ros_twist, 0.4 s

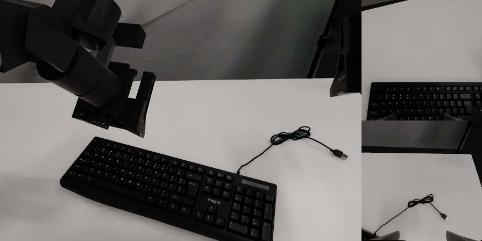R 338 -299 229, 75 -3 -66, -2 -100 2, 74. L 356 96 148, 53 -23 -81, -37 -93 3, 74. Camera 27 -7 459, 74 -1 -67, -3 -100 -2

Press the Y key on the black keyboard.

right_twist: {linear: {x: 0.000, y: 0.000, z: 0.000}, angular: {x: 0.00, y: 0.00, z: 0.00}}
right_gripper: {position: 0.074}
left_twist: {linear: {x: 0.002, y: 0.001, z: -0.004}, angular: {x: 0.01, y: 0.01, z: 0.01}}
left_gripper: {position: 0.074}
